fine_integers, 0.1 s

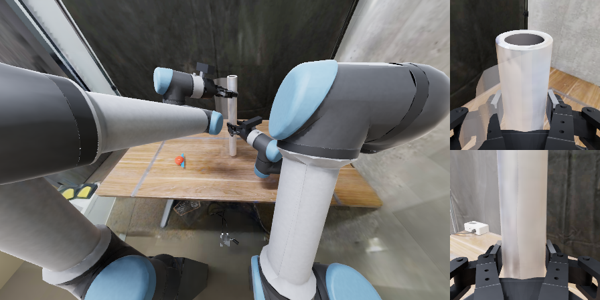R 604 -1 250, 82 57 -10, 57 -82 0, 40. L 615 12 403, 52 -78 -33, -81 -58 9, 40. Camera 40 22 636, 69 2 -72, 3 -100 0
60448,-130,24980,-19825,-6158,-17825,4013,61504,1190,40320,19613,-9348,13158,4036

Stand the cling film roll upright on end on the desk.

60269,-44,23356,-18658,-5868,-18715,7,60066,318,38628,19685,-10280,13904,10
